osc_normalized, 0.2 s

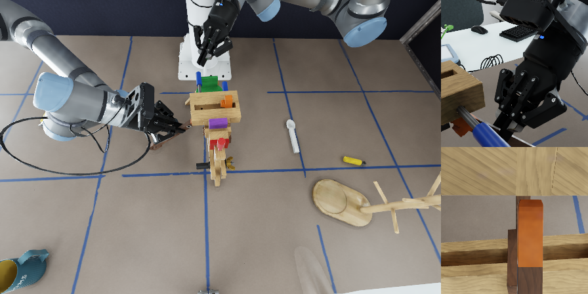R 507 -78 193, -10 73 -67, 99 5 -10, 15. L 344 -4 306, 73 -47 -50, -55 -84 0, 8. Camera 807 5 703, -41 7 -91, 6 100 5

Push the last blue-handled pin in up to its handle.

[-0.002, 0.008, 0.019, -0.013, 0.005, 0.000, 1.00, -0.001, 0.002, -0.003, 0.000, 0.000, 0.000, 0.99]
